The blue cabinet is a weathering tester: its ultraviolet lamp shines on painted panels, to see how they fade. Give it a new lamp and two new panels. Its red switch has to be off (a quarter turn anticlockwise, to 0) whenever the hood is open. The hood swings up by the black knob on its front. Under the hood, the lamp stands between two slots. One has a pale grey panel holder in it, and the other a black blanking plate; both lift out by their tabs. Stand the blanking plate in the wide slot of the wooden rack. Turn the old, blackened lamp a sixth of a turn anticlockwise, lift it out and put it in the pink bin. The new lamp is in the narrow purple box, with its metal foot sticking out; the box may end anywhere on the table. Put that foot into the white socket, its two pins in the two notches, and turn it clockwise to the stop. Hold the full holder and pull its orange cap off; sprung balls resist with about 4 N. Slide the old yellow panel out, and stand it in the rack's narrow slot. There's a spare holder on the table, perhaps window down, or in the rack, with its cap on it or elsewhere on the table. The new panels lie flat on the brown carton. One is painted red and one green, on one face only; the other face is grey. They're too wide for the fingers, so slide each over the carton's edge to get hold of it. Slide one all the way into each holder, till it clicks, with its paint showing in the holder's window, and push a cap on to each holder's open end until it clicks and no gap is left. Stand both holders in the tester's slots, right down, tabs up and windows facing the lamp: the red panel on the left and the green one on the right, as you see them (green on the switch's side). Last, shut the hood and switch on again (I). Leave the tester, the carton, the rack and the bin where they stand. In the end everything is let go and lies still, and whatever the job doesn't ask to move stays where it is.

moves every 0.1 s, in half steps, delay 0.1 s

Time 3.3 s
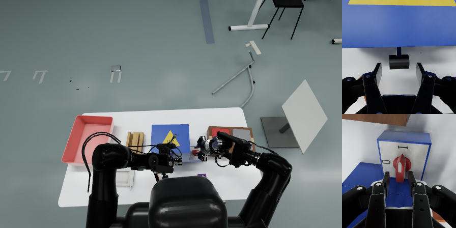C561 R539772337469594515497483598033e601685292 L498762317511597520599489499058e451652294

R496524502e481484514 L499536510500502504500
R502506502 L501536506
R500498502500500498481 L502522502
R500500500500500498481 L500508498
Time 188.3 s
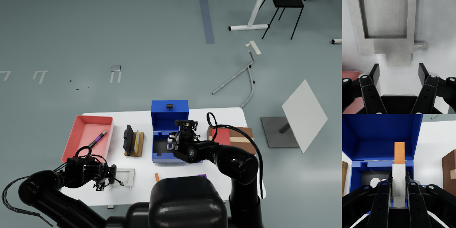C561 R514732353498582557400498500019e550637284 L407781299485599500498500400065e393664270

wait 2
R502502500
R504502502
R504504502
R502504500
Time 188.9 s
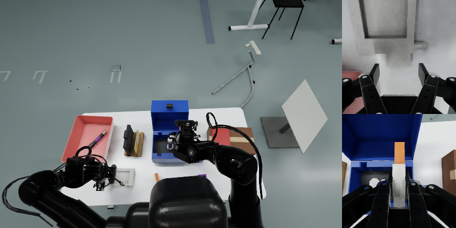C561 R515732353498582557400498500019e549637284 L407781299485599500498500400065e393664270

R502506500
R500506500
R502508500
R502508500
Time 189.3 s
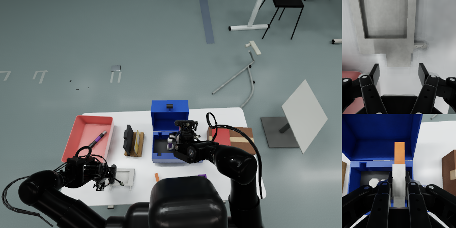C561 R515732353498582557400498500019e549637284 L407781299485599500498500400065e393664270

R502508500e490502497
R500510500e490502499
R502508500
R502506500
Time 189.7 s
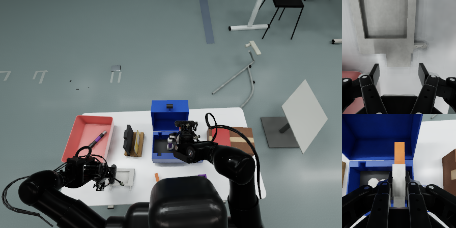C561 R515734353498582557400498500019e548638284 L407781299485599500498500400065e393664270

R502508498
R502510498
R502508498
R502506498
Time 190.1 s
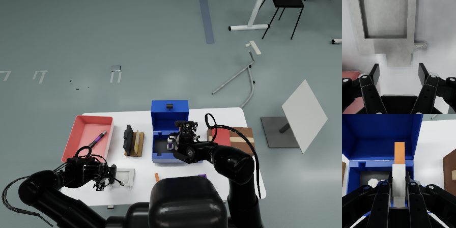C561 R515735353498582557400498500019e548638285 L407781299485599500498500400065e393664270

R502504498
R502504500
R502504500
R502504498
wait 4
R500508500
R500514500
R500512500
R500512500
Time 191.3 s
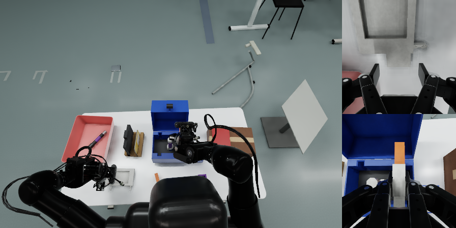C561 R515737353499582557400498500019e547639285 L407781299485599500498500400065e393664270

R500514500
R502512500
R502512500
R500514500
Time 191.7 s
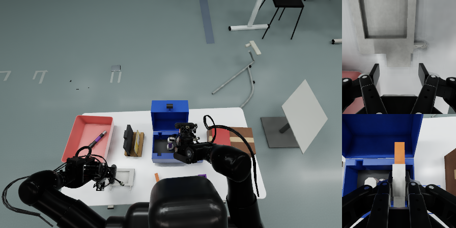C561 R515739353498582557400498500019e547640287 L407781299485599500498500400065e393664270

R500514498
R500512500e509512513
R500514500e509512515
R502512500
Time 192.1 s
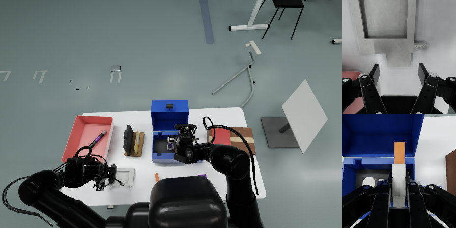C561 R515742353499582557400499499019e547642288 L407781299485599500498500400065e393664270

R500512500
R500514500
R500512500
R500512500
